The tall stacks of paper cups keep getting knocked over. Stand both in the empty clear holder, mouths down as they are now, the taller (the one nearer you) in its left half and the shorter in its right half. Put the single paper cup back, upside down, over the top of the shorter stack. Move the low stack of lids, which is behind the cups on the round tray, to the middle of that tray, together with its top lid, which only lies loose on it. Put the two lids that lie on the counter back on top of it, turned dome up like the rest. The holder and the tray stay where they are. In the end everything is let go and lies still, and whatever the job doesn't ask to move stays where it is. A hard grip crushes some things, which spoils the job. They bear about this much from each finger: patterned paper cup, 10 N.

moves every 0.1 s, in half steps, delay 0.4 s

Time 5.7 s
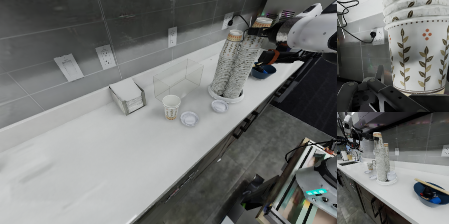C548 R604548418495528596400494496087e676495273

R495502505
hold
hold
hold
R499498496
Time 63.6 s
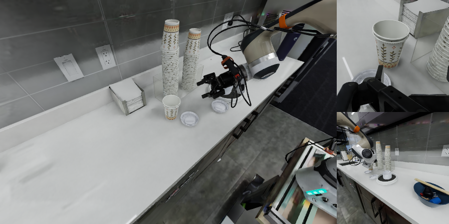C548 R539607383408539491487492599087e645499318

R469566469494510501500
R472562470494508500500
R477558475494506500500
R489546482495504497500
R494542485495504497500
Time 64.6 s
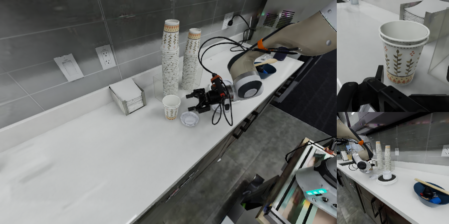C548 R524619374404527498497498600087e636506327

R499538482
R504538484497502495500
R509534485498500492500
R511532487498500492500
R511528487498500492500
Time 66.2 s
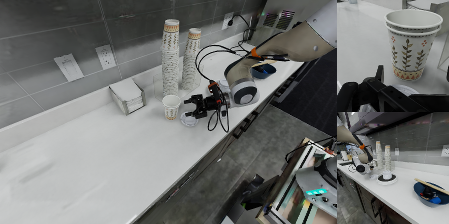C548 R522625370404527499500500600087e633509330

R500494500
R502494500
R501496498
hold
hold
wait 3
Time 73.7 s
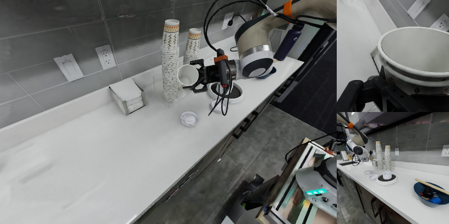C548 R517584378403523505488436576079e644497309

R547440521555482505500
R545440522557482504500
R541442525557484506500
R540446527557484506500
R538448529557486506500
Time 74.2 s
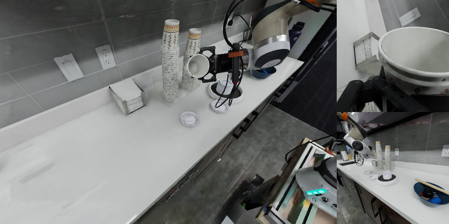C548 R526572383402519505486414549079e650494303

R537450532557486506500
R534450537557486506500
R531450540557486506500
R528450546557488506500
R525450549557488506500
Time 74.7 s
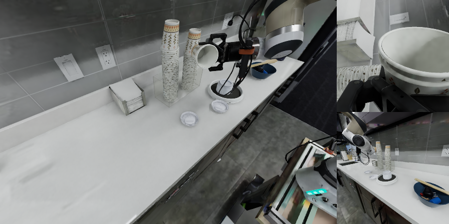C548 R534561390401513506488402515079e654493300

R522452552557488506500
R518454555557488506500
R515456560558490508500
R513462567558490508500
R510468570558490508500
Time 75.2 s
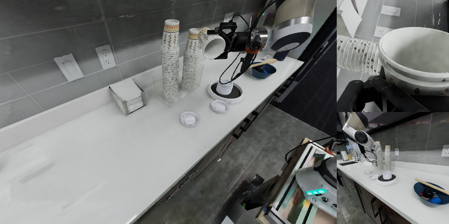C548 R541551398401507507492402481079e656493300

R509470574558490508500
R507472577558490508500
R505472577558490508500
R505472577558492508500
R505474575557492506500
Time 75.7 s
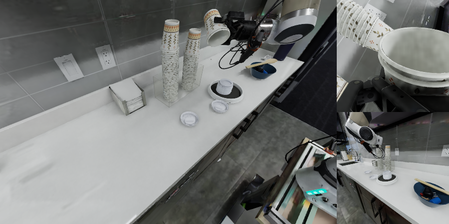C548 R546541407400498508497415448079e656493303

R503476576557492506500
R498478575560492507500
R486488576560492507500
R474498575560494507500
R453512576558496510500
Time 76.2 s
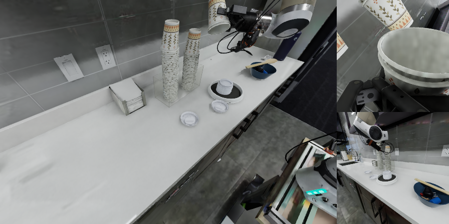C548 R549533419401489507501437423079e654495311

R438522574554498511500
R445522559542498510500
R441524552534498512500
R443520545530498511500
R446516541528498512500
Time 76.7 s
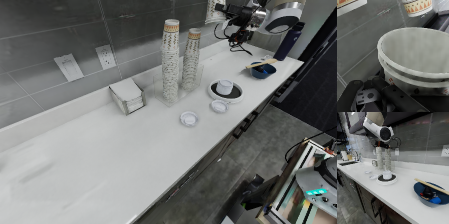C548 R548529430402483503502467406079e651500321

R451516535525498510500
R458516531523498509500
R469512524516496506500
R472512521514496505500
R474510519512496505500
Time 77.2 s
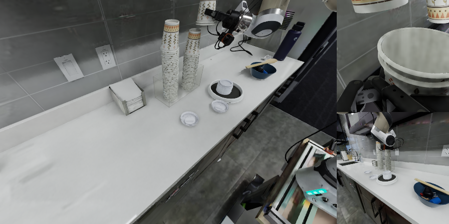C548 R540532437403478502501486401079e646505331

R474510519514496507500
R472512520514496507500
R472514520514496507500
R475514517512496505500
R481512513507496504500
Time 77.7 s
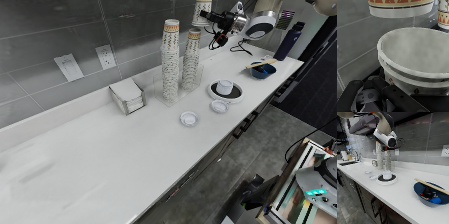C548 R536533440403475502500493400079e644509335

R484510510505496505500
R487510507505496503500
R487510505505496503500
R487510505505494503500
R489510505505494503500
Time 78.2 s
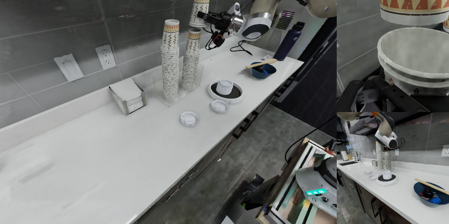C548 R534534442403474501499498400079e643511338

R491508506
R495506503
hold
hold
R503498495
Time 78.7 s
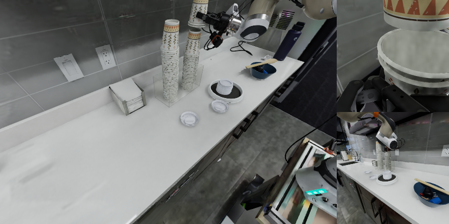C548 R532534442404472499501499400079e642512339

R503498495
R503502495
R503502495
R503502495
R503500495
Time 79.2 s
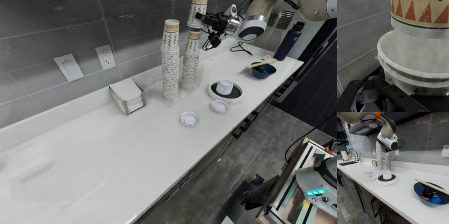C548 R532535443404471498502500400079e641514341

R503500497
R503498497
R503498497
R504516501500502498500
R503536503501502496500
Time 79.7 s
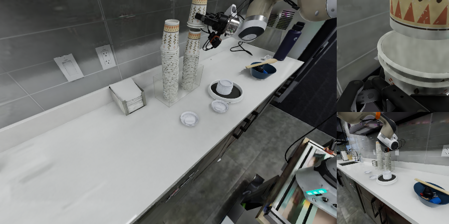C548 R531535443404472498502501400079e641514341

R501562504
R499580504
R498594507
R498600507
R498596507
R497590505
R497574505
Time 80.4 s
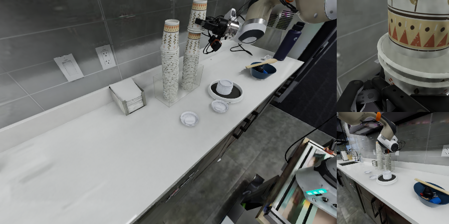C548 R532542443403475498502500400079e641515342

R497560505
R497538505
R497522505
R497510505
R498506507
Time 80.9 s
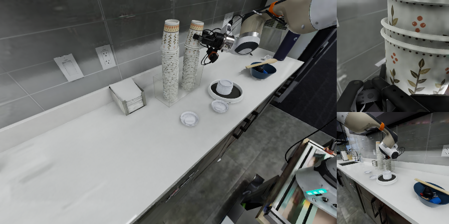C548 R532558443403476498502500400079e640519346

R498504507503500503508
R498504507502500501508
R498502507500500502506
R498500507
R497498505
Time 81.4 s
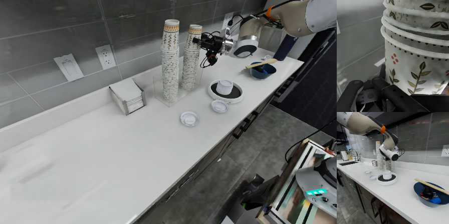C548 R532561443403475498502501400080e640521347

R499498504
R499496502
hold
hold
hold
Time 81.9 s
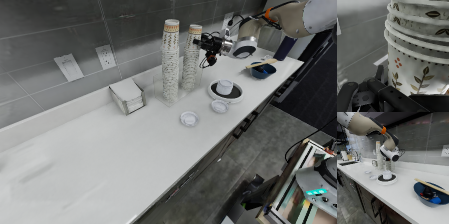C548 R532562443403475498502502400087e639522348

R515502500495500495500
R529504501489500490500
R556508500481498482500
R578512497475496473500
R593514491473494466500
R599514485470496462500
R586510482473498466500
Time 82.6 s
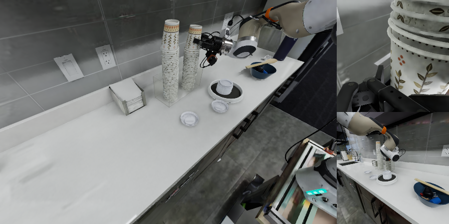C548 R533562445403475498502500400087e640522348

R571510478478498471500
R544510478438496477500
R524512480400494480500
R512512482409496484500
R508512483393496484500
